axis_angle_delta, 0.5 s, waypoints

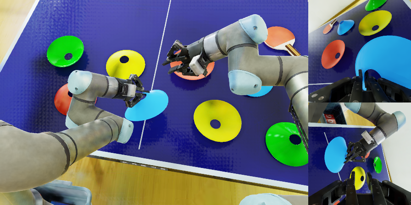R 515 -2 306, 15 69 -71, 39 61 69, 30. L 513 91 127, 28 -63 -72, -87 14 -47, 7. Camera -3 24 1023, 47 3 -88, 1 -100 -3

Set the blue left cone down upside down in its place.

right rotation: -0.22 0.96 0.18 0.1; gripper: 3.0
left position: -1.9 0.0 -2.4; rotation: 0.40 -0.62 -0.67 23.3; gripper: 0.0
